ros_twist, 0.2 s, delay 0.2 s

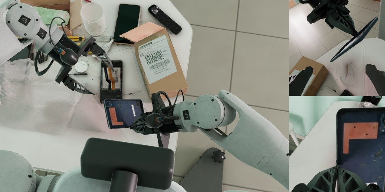R 234 37 141, -12 77 -63, 94 29 19, 1. L 336 129 195, -29 -77 -56, -82 51 -27, 82. Camera 3 -36 1105, 32 5 -95, 16 -99 0

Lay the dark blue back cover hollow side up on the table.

right_twist: {linear: {x: -0.022, y: -0.002, z: -0.051}, angular: {x: -0.62, y: -0.18, z: 0.26}}
right_gripper: {position: 0.000}
left_twist: {linear: {x: 0.036, y: 0.003, z: -0.039}, angular: {x: 0.42, y: -0.36, z: -0.37}}
left_gripper: {position: 0.082}
